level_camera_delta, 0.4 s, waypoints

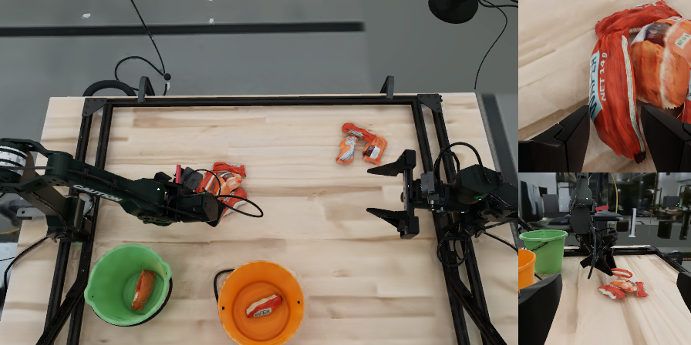R 234 835 314, -100 -1 9, 9 -3 100, 80. L -147 1000 372, 27 79 54, 88 3 -47, 33. Camera 1040, 0 92 39, 100 0 0

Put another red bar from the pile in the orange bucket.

R500500500 L532347443480505510468
